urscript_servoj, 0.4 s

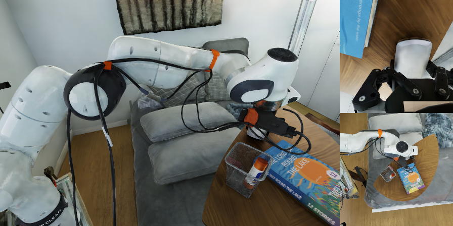R joints -21 44 -12 -65 26 119 -51, 741 -343 18, 33 8 -94, -23 97 0, 66. Camera 137 -507 451, 54 64 -55, 75 -66 -2
servoj([-0.3678, 0.7685, -0.2057, -1.1369, 0.4597, 2.0768, -0.8984])
rq_move(52)

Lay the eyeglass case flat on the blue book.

servoj([-0.3694, 0.7688, -0.2069, -1.1314, 0.4592, 2.0739, -0.8970])
rq_move(175)
